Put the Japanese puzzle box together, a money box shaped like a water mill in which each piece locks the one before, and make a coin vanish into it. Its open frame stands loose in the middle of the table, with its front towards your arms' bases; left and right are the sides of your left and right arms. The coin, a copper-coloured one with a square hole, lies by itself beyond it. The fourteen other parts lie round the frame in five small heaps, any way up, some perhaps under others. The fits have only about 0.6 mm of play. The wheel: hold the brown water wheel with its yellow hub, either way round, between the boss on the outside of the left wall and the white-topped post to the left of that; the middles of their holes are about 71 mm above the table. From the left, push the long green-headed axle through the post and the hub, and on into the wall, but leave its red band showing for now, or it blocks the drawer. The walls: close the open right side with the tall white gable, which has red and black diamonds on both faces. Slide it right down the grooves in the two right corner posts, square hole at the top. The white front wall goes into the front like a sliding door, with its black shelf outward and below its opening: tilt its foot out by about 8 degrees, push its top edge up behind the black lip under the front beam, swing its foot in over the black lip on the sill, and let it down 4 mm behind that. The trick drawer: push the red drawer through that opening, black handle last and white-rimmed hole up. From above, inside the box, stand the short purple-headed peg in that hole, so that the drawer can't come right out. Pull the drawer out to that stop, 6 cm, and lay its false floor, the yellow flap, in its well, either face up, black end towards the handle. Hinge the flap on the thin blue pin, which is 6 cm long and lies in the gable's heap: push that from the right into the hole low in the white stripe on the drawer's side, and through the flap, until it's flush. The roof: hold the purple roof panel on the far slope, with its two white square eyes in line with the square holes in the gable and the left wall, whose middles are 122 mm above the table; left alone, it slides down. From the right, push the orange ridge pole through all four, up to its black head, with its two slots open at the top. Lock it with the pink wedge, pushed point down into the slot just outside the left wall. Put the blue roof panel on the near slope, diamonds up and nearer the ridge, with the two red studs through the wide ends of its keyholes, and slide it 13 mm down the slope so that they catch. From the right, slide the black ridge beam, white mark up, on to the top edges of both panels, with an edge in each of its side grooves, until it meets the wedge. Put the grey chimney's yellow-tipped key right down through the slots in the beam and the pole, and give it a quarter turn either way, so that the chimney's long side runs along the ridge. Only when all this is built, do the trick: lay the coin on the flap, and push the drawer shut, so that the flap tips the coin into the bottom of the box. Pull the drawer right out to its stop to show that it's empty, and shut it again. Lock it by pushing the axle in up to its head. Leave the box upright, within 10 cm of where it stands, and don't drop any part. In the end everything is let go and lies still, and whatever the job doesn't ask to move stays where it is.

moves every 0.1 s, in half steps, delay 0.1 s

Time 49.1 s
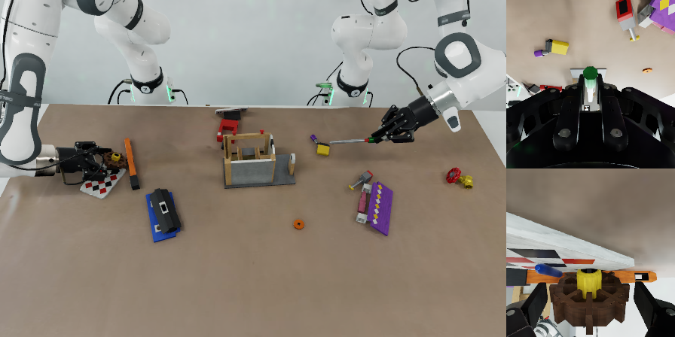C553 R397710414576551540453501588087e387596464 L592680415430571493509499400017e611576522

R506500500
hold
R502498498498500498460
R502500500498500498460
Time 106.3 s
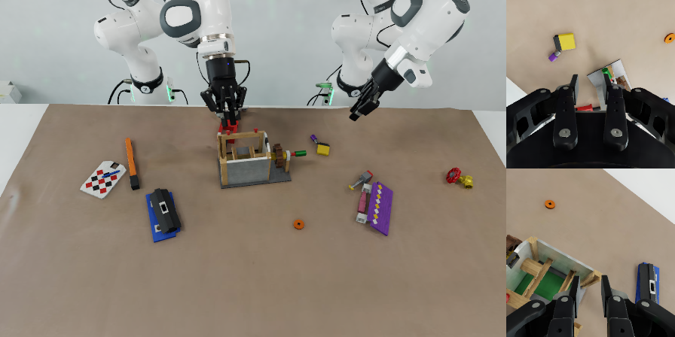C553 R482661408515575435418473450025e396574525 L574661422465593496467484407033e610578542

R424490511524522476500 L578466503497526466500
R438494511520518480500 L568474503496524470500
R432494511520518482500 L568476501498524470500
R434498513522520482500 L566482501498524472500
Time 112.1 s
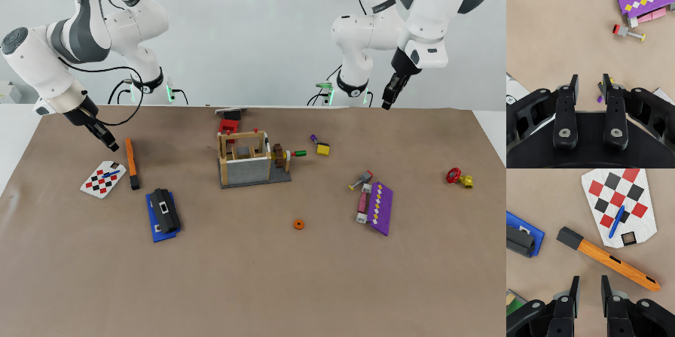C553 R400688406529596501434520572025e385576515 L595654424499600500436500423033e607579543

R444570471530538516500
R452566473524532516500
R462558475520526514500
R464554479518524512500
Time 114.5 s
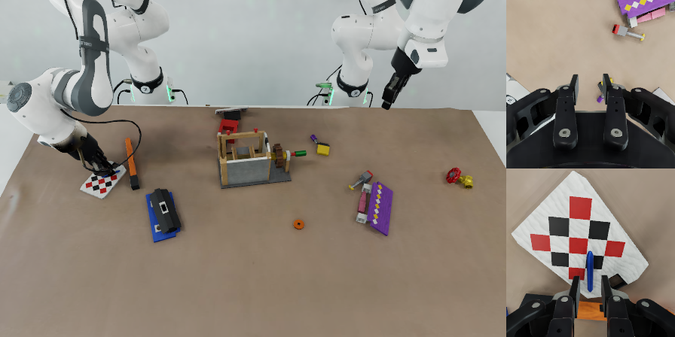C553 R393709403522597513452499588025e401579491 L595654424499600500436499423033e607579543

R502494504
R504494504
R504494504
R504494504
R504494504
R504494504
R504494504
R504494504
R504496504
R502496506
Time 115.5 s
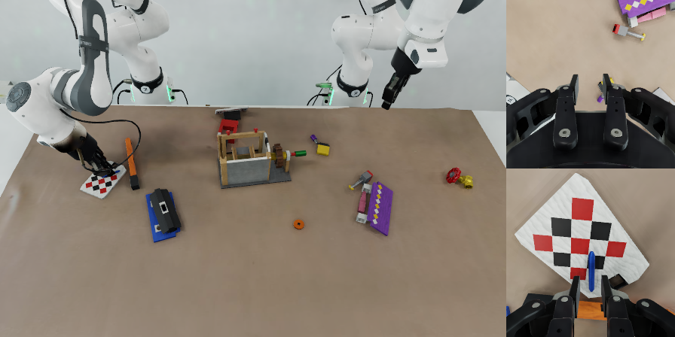C553 R393709403523597512453500588025e401579491 L595654424499600500436499423033e607579543

R502500506
R502502508
R502502508
R500502506
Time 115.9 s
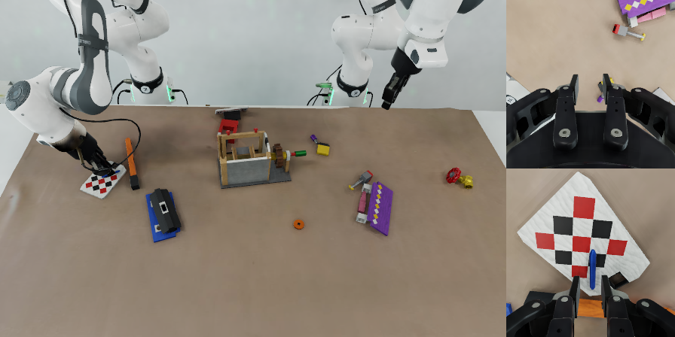C553 R394709403523597512453500588025e400578492 L595654424499600500436499423033e607579543

R500500504
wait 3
R500504502
R500508502
R500506502
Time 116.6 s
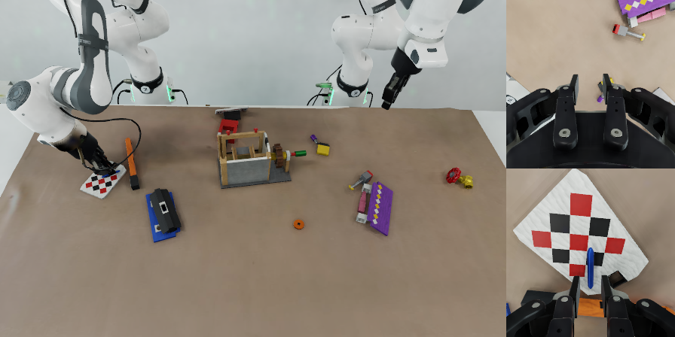C553 R394709404524596513453500588025e400578492 L595654424499600500436499423033e607579543

R500506500
R500504498
R500504496
R500504496
R500502496
R500502496
R500502496
R500502496
R500502496
R498502496
R498502496
R498502498
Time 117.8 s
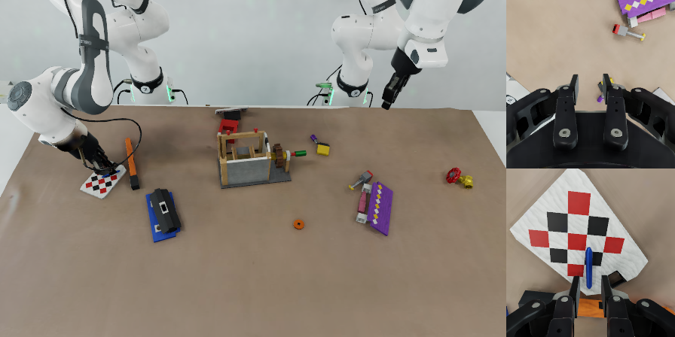C553 R394709404523596512453500588025e400578492 L595654424499600500436499423033e607579543

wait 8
R500506500
R502510500
R502514500
R502516500
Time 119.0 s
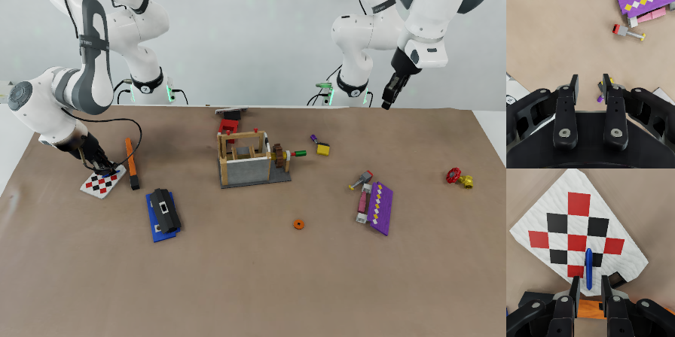C553 R394710404523597512453500588025e400578492 L595654424499600500436499423033e607579543

R502518498
R502518498
R502516496
R502512496
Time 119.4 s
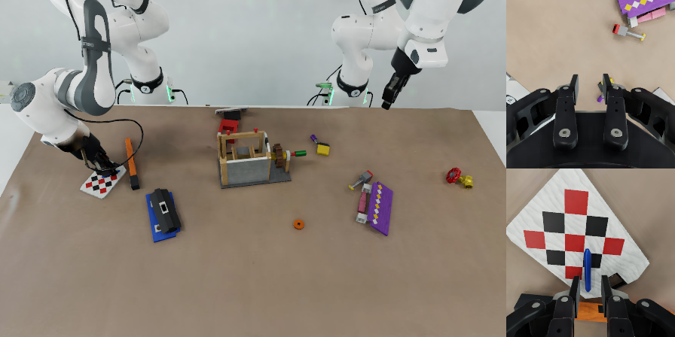C553 R394711405523597512453500588025e401578491 L595654424499600500436499423033e607579543

R500510494
R500508494
R500508494
R500508494
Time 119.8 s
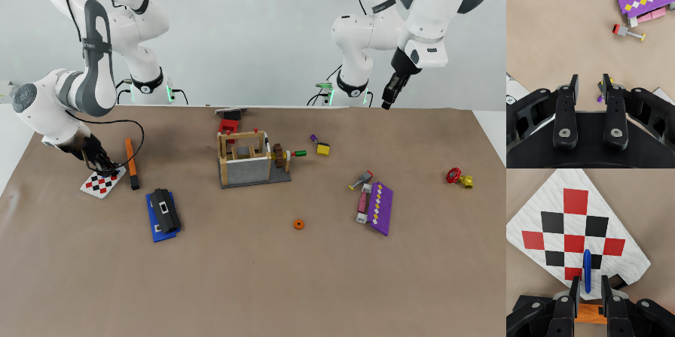C553 R395712405523597512453500588025e401579491 L595654424499600500436499423033e607579543

R498506496
R498504496
R498502496
R498502496498498500475
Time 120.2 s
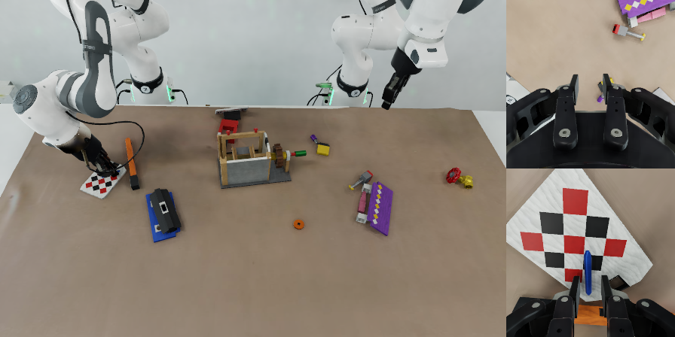C553 R395712405523597512453500589025e401579490 L595654424499600500436499423033e607579543

R498502496498498500475
R498502496498498500477
R498502498500498502494
R498502498500500502495
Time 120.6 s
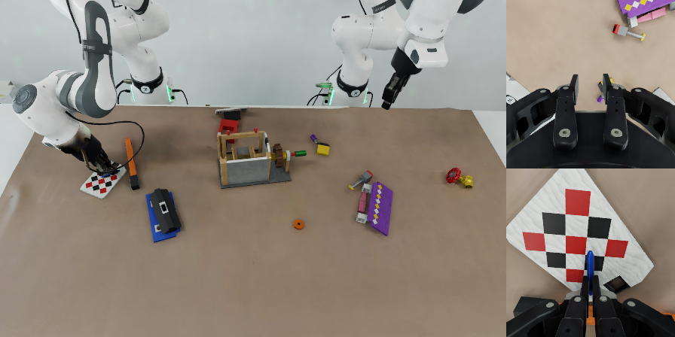C553 R395712404523597512453500588006e401579490 L595654424499600500436499423033e607579543

R498502498500500502495
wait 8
R498490500
R498478500
R500456500
R500432500
R528424512
R562418527
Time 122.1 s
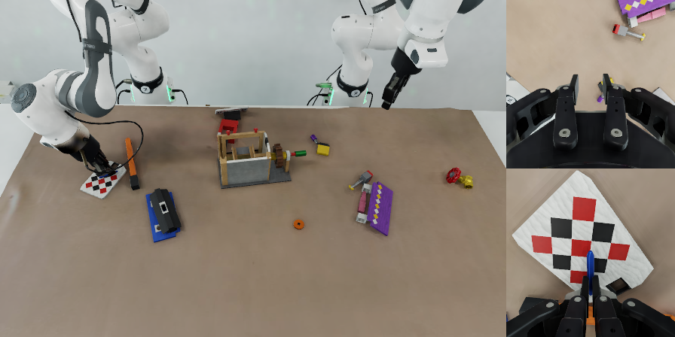C553 R394709402521597511452500588006e401578492 L595654424499600500436499423033e607579543

R567428533
R581442543502502494495
R585456553502502494495
R591466559
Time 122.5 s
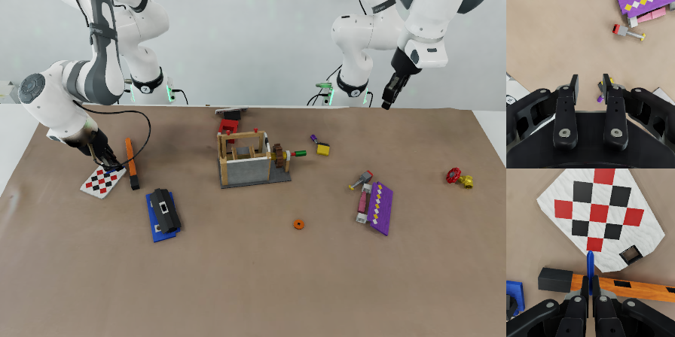C553 R405703403522597511452501588006e399577497 L595654424499600500436499423033e607579543

R571470553
R571474551
R575478549
R585480551
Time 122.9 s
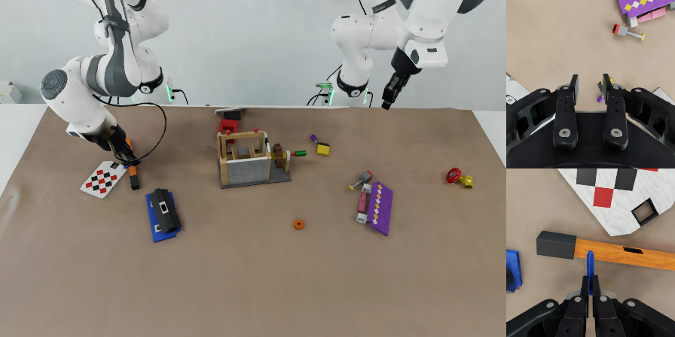C553 R416703407522597513452500587006e399576500 L595654424499600500436499423033e607579543

R567478545
R569482545500502500495
R569486545
R571488545
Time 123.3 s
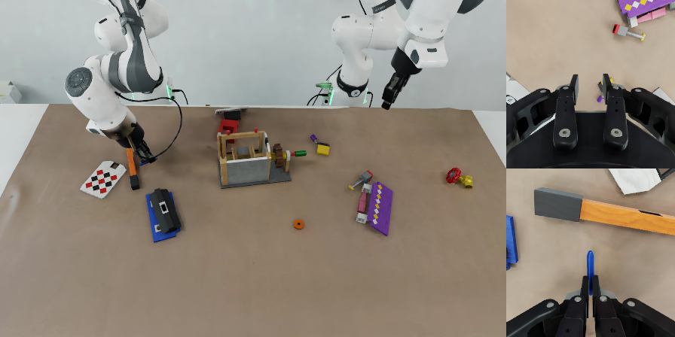C553 R427704411521597513451499587006e399576501 L595654424499600500436499423033e607579543

R559486539
R547494535500506496495
R538498531500506496495
R532504528500506494495
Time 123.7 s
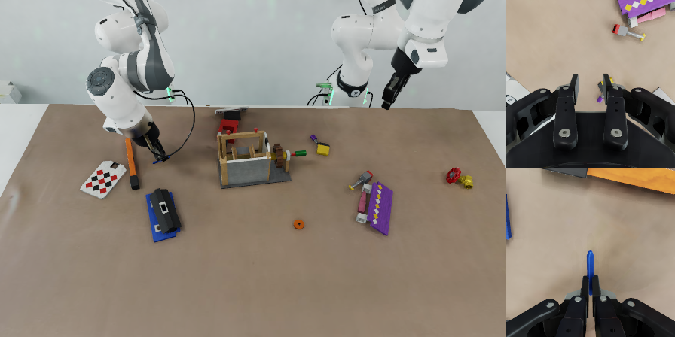C553 R435706414520597514450498587006e401576502 L595654424499600500436499423033e607579543

R526502524500506496495
R518504520500506496495
R512506516
R508508514
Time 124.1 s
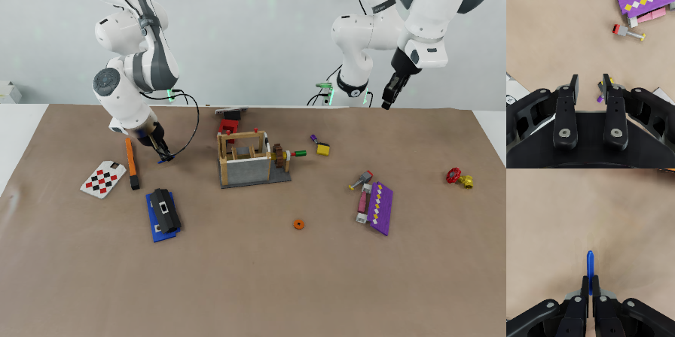C553 R437708415522597513451499587006e401576501 L595654424499600500436499423033e607579543

R508510512
R508512510
R508512510
R508508510
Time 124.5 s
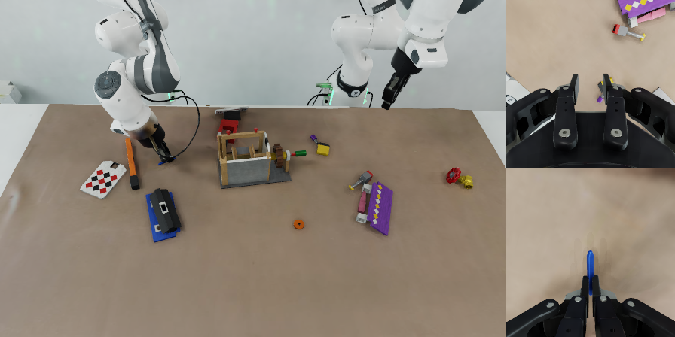C553 R437711416522597513453499588006e402576500 L595654424499600500436499423033e607579543

R508502510
R508496510
R508492510
R508490510
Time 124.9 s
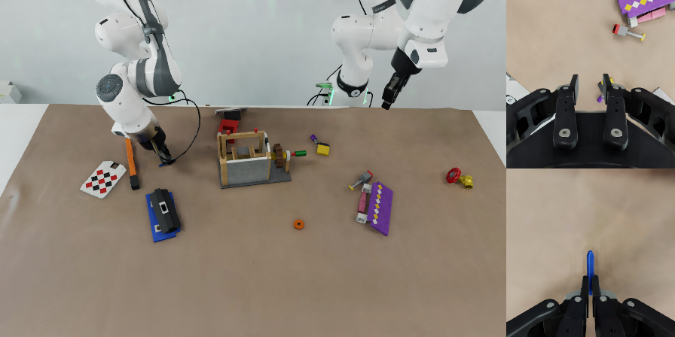C553 R437712416521597513453499588006e403576499 L595654424499600500436499423033e607579543

R508490510
R506490510
R504490508
R500490506
